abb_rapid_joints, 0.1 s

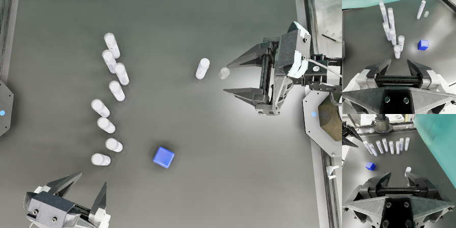R joints -10 -29 67 2 -7 -2, 58 -152 149, 15 84 -52, 98 -17 1, 48. L joints -50 22 15 42 84 -136, -166 148 92, 71 -28 -65, -36 -93 1, 51. Camera -137 -3 677, 21 -3 -98, 1 -100 4
T_ROB_R: MoveAbsJ [-10.0,-29.3,67.3,1.8,-6.5,-1.9], vmax, fine, tool0;
T_ROB_R: g_MoveTo 48.4;
T_ROB_L: MoveAbsJ [-50.0,21.8,15.0,42.2,84.2,-135.9], vmax, fine, tool0;
T_ROB_L: g_MoveTo 51.1;

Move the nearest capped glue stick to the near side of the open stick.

T_ROB_R: g_MoveTo 49.7;
T_ROB_L: MoveAbsJ [-48.8,22.7,16.6,42.0,82.8,-136.6], vmax, fine, tool0;
T_ROB_L: g_MoveTo 51.6;
